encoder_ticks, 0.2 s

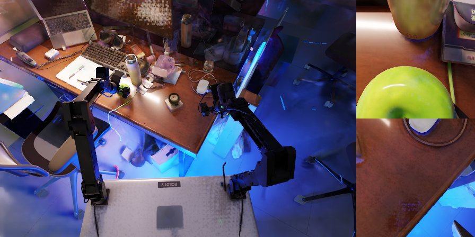R joints 13 78 64 -37 0 -1, 362 -224 140, 59 14 -79, 24 -97 1, 87. L joints 1 127 103 -30 19 24, 566 256 45, 54 -30 -79, -48 -88 0, 79. Camera -177 -33 886, 54 -2 -84, -4 -100 0
2194,2933,2774,1627,2047,2032,87,2057,3496,3224,1709,2261,2319,79

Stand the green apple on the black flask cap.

2194,2933,2774,1627,2047,2032,87,2056,3481,3288,1630,2260,2319,62
